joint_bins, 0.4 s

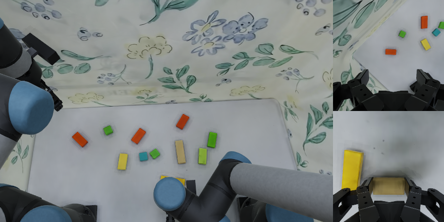R joints -128 -91 153 -151 -90 142, 68 -9 21, 0 0 -100, -100 1 0, 53. L joints -204 -116 116 -89 -91 17, 329 308 319, -3 -1 -100, -65 -76 3, 85. Camera 9 -10 931, 40 0 -92, -5 -100 -2

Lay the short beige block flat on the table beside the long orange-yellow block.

128 127 128 129 128 128 202 128 128 128 128 128 128 255
